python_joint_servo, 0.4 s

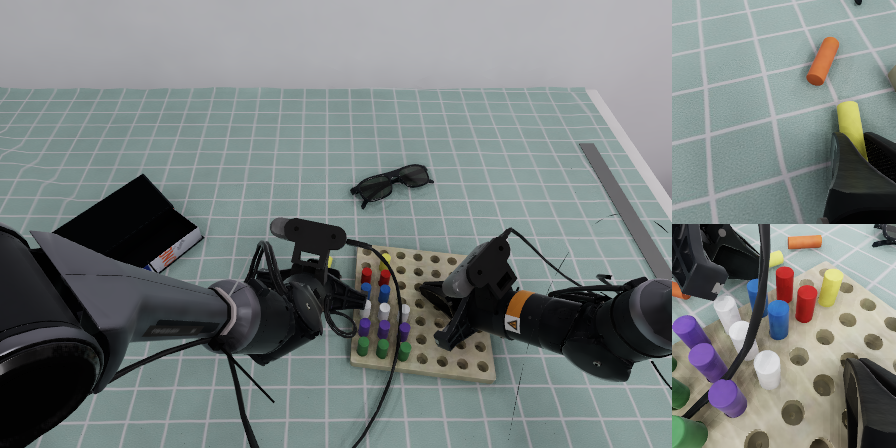R joints 16 109 -28 -37 -47 10, 331 -114 25, 58 60 -55, 71 -70 -1, 0. L joints -50 114 -53 -66 -25 41, 365 37 12, 69 -19 -70, -26 -97 0, 12. Camera 25 32 554, 63 -2 -78, -2 -100 2
right.servo_j([0.273, 1.896, -0.486, -0.637, -0.812, 0.172])
right.gripper.move(0.000)
left.servo_j([-0.871, 1.987, -0.918, -1.154, -0.440, 0.723])
left.gripper.move(0.012)

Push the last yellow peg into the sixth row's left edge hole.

right.servo_j([0.273, 1.894, -0.496, -0.657, -0.776, 0.190])
left.servo_j([-0.807, 1.895, -0.903, -1.090, -0.280, 0.477])
left.gripper.move(0.000)
